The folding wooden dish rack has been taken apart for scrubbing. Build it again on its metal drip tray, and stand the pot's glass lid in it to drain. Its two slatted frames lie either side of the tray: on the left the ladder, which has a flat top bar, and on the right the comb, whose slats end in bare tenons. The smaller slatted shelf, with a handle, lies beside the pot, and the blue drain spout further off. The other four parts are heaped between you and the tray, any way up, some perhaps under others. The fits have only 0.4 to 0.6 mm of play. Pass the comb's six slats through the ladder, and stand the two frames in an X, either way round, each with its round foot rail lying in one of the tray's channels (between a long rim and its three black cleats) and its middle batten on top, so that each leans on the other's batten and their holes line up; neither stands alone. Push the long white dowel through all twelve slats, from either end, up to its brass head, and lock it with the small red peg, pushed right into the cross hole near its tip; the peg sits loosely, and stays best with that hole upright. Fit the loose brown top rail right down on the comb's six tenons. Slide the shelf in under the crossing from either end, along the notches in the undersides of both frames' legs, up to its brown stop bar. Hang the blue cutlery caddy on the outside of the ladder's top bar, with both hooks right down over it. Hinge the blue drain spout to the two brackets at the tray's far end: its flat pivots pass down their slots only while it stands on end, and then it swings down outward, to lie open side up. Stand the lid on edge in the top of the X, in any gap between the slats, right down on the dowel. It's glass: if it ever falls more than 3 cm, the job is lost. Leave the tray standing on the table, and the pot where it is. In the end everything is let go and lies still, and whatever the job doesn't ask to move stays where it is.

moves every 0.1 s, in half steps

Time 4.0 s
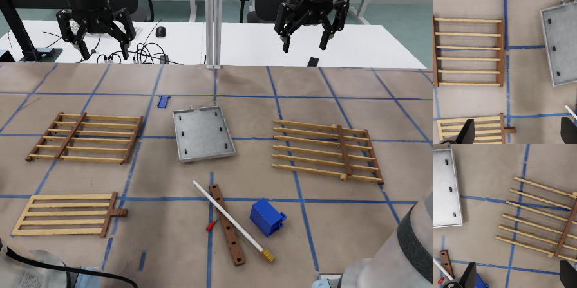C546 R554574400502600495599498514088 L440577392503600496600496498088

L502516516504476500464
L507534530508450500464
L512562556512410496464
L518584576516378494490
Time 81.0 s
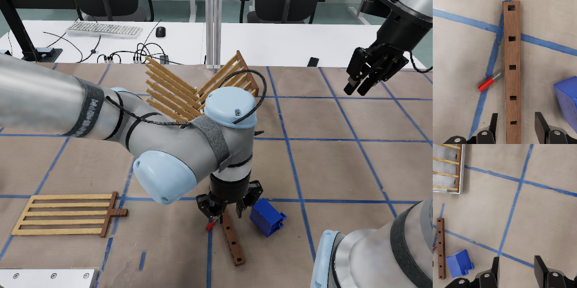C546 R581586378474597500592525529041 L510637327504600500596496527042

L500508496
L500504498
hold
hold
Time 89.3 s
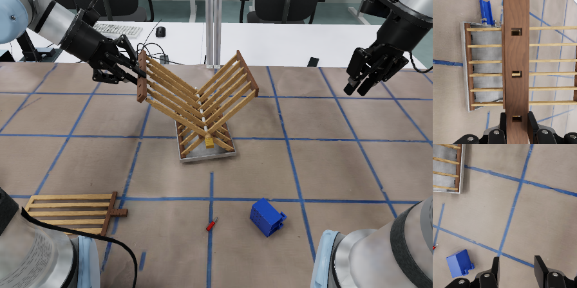C546 R580586378474597500592525529041 L456591397570570513569429513024

L508510502
L512512504
L514514504
L516516504
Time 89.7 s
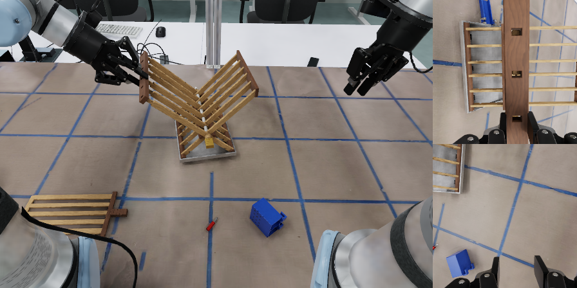C546 R580586378474597500592525529041 L457592397570570513569429513024

L516516504
L516518504
L516518504
L512514502
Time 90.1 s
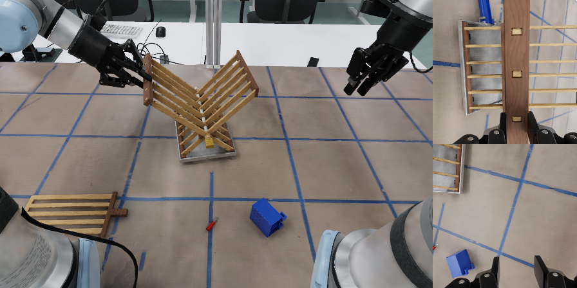C546 R580586378474597500592525529041 L459594398570570513569429513024

L508508502
L504506500
hold
hold
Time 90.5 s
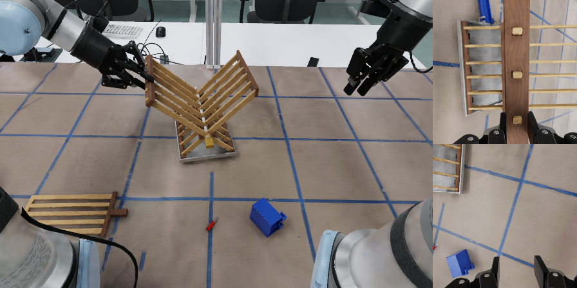C546 R580586378474597500592525529041 L460595398570570513569429513024

hold
hold
R472518485502478498484 L500500500500500500516
R443538468506454496484 L500500500500500500516
R406564445510424492484 L500498500500500500516
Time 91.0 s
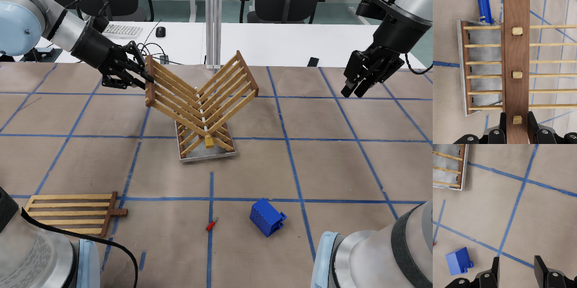C546 R579587377474597500591524533041 L460595398570570513569429513024

R376584427512400490490 L498498500500500500516
R356598414514384488494 L498498500500500500515
R345606408516374488500
R339608405516370488500 L478478497
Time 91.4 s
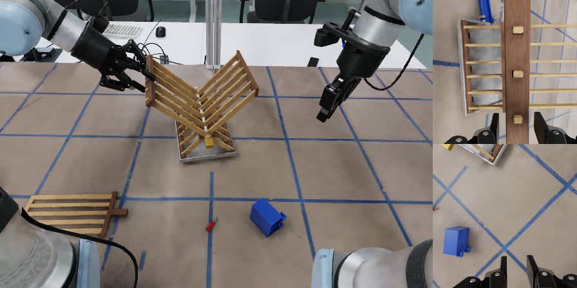C546 R562599367481598495566517573025 L460595398570570513569429513040

R337610403516368488500 L458456493
R337610401518366487500 L448438483500500500484
R335612401518366487500 L443426472500502500484
R335612401516366488500 L470426441500506500484
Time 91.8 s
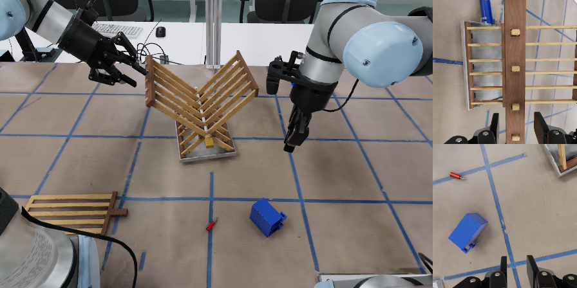C546 R542612356490599493518508598025 L455589396570570512569429513035

R335612401516366488500 L500428412502510500490
R335612401516366488500 L535434379502514502494
R335612401516366488500 L562438354502518502500
R341608404516372488500 L579444338502520502500
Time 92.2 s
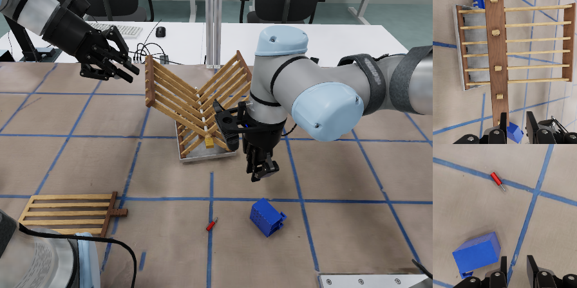C546 R524623346497600496470503595025 L456581386571570510569429510024

R347604408516376490500 L591444327502522502500
R372588422514396490500 L589448331502520502500
R396572435512416492500 L585452338500520500500
R431548456508444494500 L570462366500516500500
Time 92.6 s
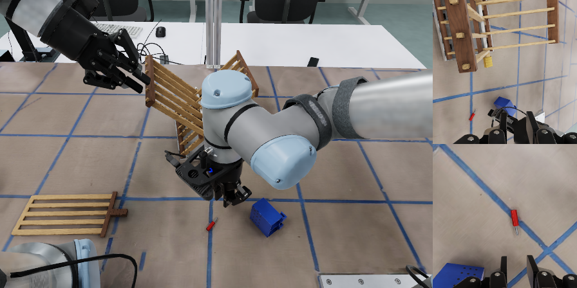C546 R506636336502600503426500568025 L467574363571571503571429503024

R459530471504466496500 L557470392500514500500
R480516485502482498500 L538480427500508500500
R490508492500490500500 L525488455
R496504496 L513494476
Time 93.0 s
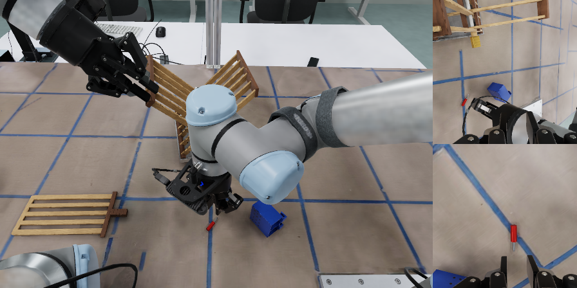C546 R502638333503600504420500559025 L473571353571571500571429500024

L508498488
L504498494
L502500496
hold
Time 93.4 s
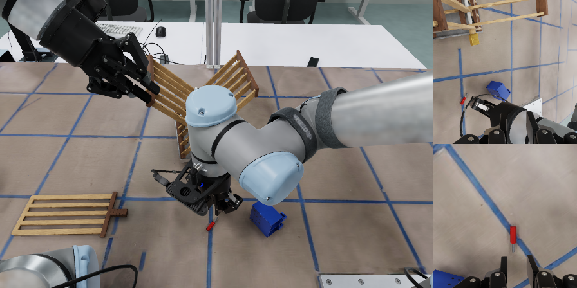C546 R502638333502600504419500558025 L473571352571571500571429500024

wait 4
R500522502
R502546504
R502562504
R502570504
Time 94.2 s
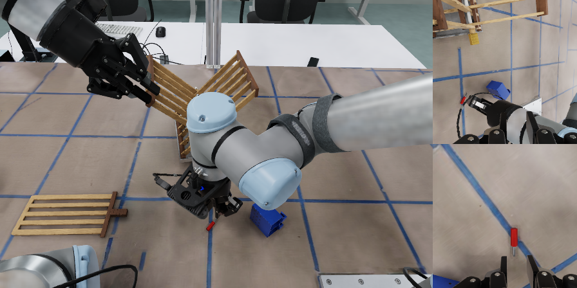C546 R502642333502600504419500559025 L473571352571571500571429500024

R502564504
R502558502
R502550502
R502544502
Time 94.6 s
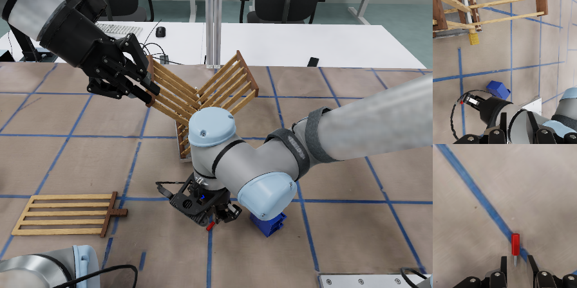C546 R502650333502600504419500559025 L473571352571571500571429500024

R502532502
R502522502
R500512500
R500506500
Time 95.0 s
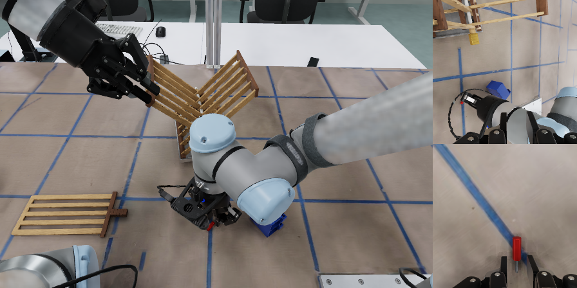C546 R502653334502600504419500559025 L473571352571571500571429500024

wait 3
R500502500
R500504500
R500506500
R500506500
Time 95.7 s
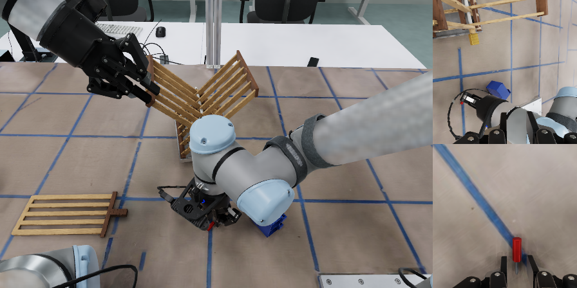C546 R502654334502600504419500559025 L473571352571571500571429500024

R500508500
R500508500
R500506500
hold
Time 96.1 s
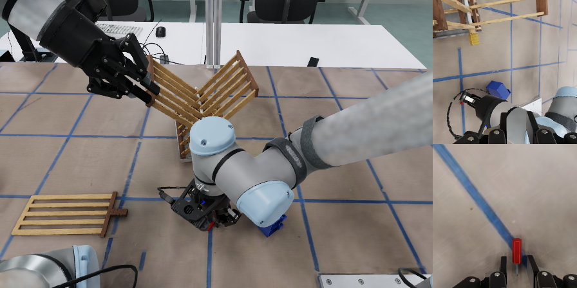C546 R502654334502600504419500559025 L473571352571571500571429500024

R500500500
hold
R500498500
R500496498
R502494498
R502492498
R500492500
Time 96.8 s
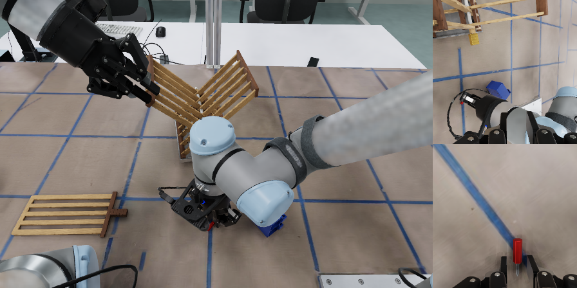C546 R502654333503600504419500559025 L473571352571571500571429500024

R500492500
R500492500
R498492502
R498494502
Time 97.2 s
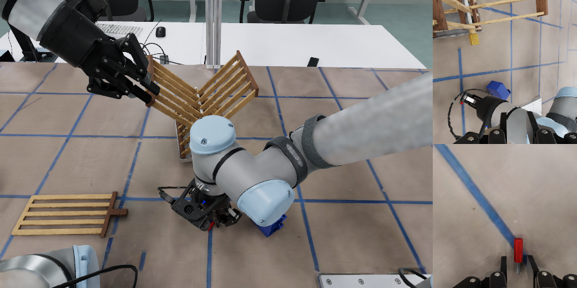C546 R503654333503600504419500559025 L473571352571571500571429500024

R498494502500500500476
R498496502500500500476
R498496502500500500476
hold
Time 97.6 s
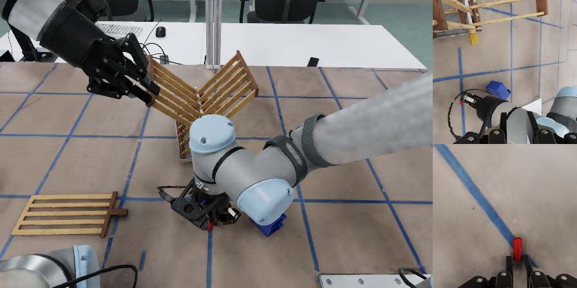C546 R502653333503600504419500559011 L473571352571571500571429500024

R500498500502500500486
R500498500502500500492
R500500500500500500492
R500500500500500500492
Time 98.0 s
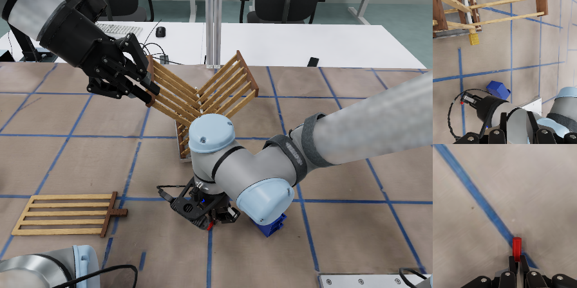C546 R502653334503600504419500558008 L473571352571571500571429500024

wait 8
R502476500500502502492
R502450502
R504424508496512510492
R506404516493520518492
R513392530483540534492
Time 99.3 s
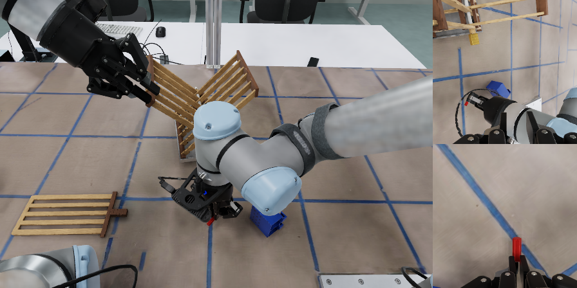C546 R503646334500600502421498562008 L473571352571571500571429500024

R519384543475558551492
R526380553470572563492
R530378561466582571492
R532376565462586575492 L526526501
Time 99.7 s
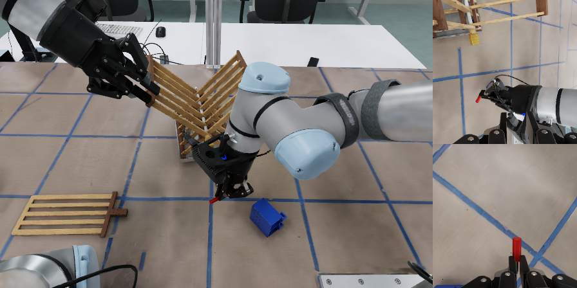C546 R506632340476597493442491581008 L473571352571571500571429500024

R534376569462590577492 L552552501
R534378569462588577492 L590588499
R534380569464586575492 L618618499
R528398557470572563492 L632630498
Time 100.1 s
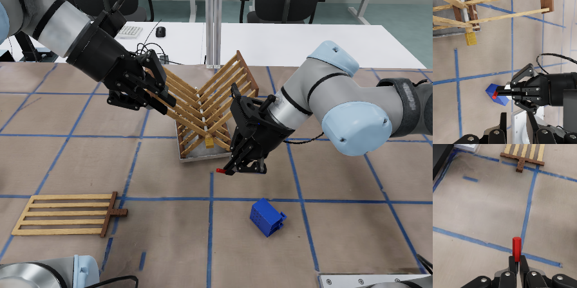C546 R510618347444583494478493597008 L482580353571571500571429500024

R523416549475560551492 L640636496
R517444534483540534492 L620616495
R511464520491524520492 L600596493
R506480512494514512492 L568566494
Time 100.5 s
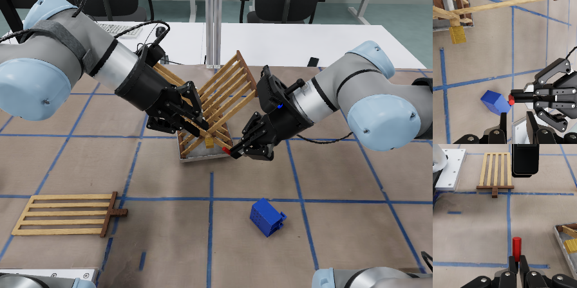C546 R512610352430572500498499600008 L497594352571571500571429500024

R502490506498506506492 L542542495
R500496502 L522522497
L512512498
L506506500
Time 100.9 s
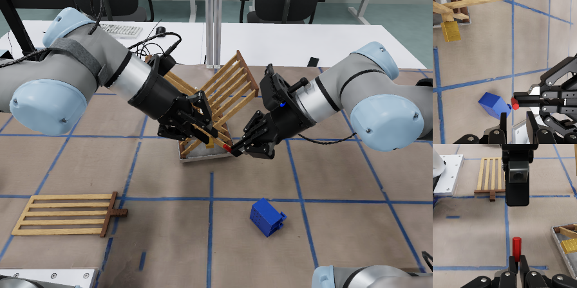C546 R512609353429570500500500600008 L501598352571571500571429500024

hold
hold
hold
hold
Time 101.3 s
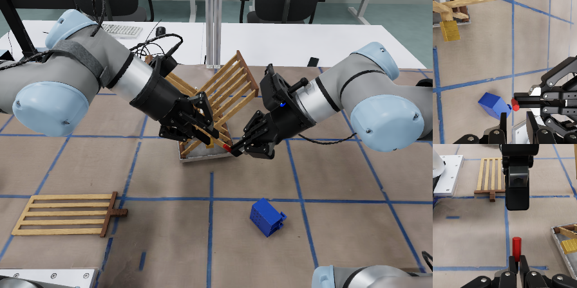C546 R512609353429570501500500600008 L501598352571571500571429500024

hold
hold
hold
hold
hold
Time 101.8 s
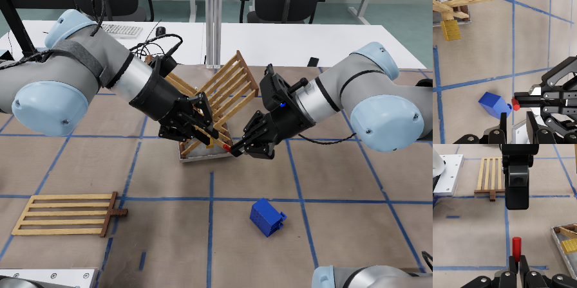C546 R512609352429570501500499600008 L501598352571571500571429500024

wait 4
L518516499500502508500
L536532499498502516500
L544542499499502518500
L546544499499502518500
L542542499498500512500
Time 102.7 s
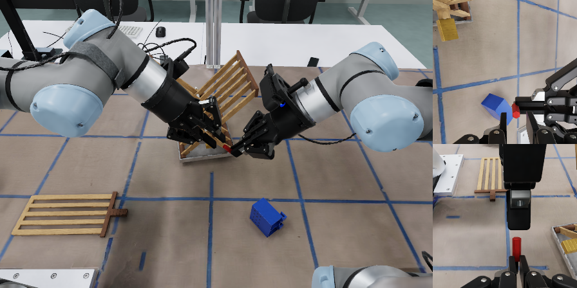C546 R512609352429570501500500600008 L505602352566575500575434499024

L536540499500500508500
L526530499
L518522499
L510514498
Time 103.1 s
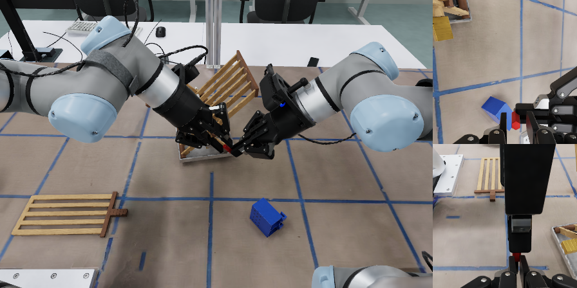C546 R512609352429570501500500600008 L509605352564577500577436499024

L506510498
L502506498498500500476
L500506498498500500476
L500504498498500500476
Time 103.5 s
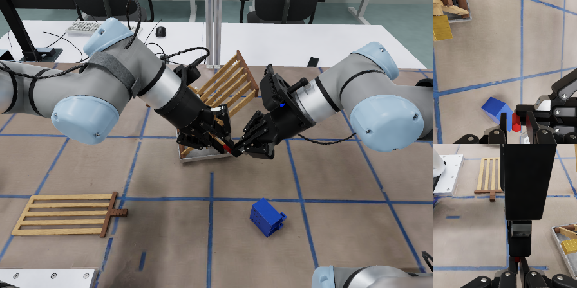C546 R512609352429570501500500600008 L509606352564577500577436499019

hold
L500502498500500500486
L500500498500500500491
L500500498500500500491
L500500498500500500491
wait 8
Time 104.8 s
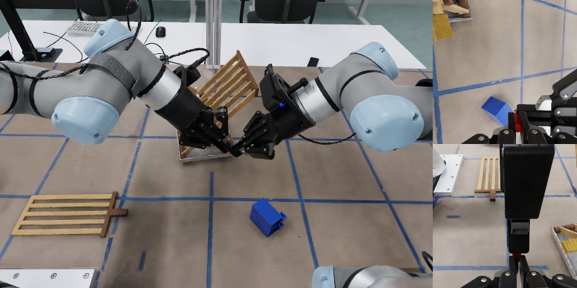C546 R512609352429571500500500600008 L509606352564577500577436499009

R500498500500500500522
R500498500500500500522
R502498500500500500522
R502498502500500500522
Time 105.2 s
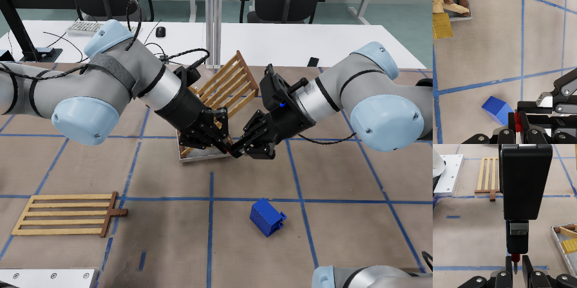C546 R512609352429570500500500600015 L509606352564577499577436500009

R502498500500500500515
hold
R516484500
R532468499
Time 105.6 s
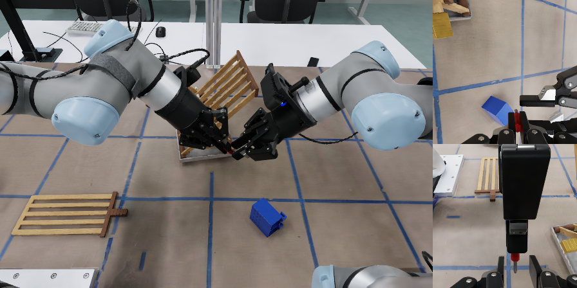C546 R513608352429570500500500600030 L509606352564577499577436499009

R548452501
R562440500
R558442500 L493482528500498506491
R552450499 L486464556498498512491
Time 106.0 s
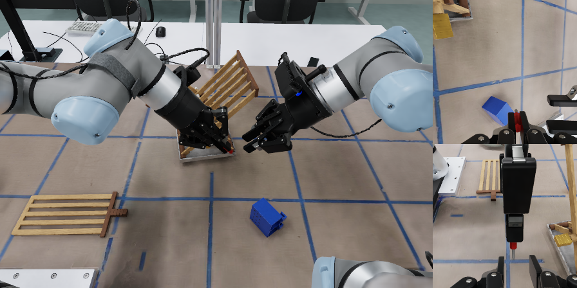C546 R519602353429570500500500600030 L509606353564577500577436499009

R536464499 L477446599497496520491
R522478499 L468434633497494526491
R512488500 L461438661495492532491
R506496500 L455444679495492536491
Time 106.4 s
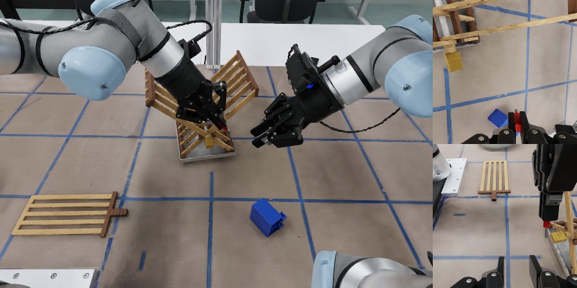C546 R523599353429570500500500600030 L506599367556583500583444502009

L451460691495490538491
L450474700495490540491
L448486704495490542491
L448494708495488544491
